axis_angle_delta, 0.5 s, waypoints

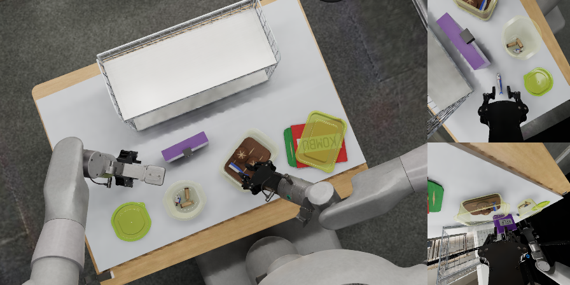R 275 -2 109, 48 46 -75, -47 85 22, 21. L 393 262 66, -15 -28 -95, -86 51 -1, 33. Camera 285 88 1378, 7 -3 -100, -38 -92 0

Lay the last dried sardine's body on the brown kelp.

right position: 0.0 0.0 0.0; gripper: 1.9
left position: 0.7 0.6 -1.9; rotation: -0.36 0.31 0.88 4.2; gripper: 3.4
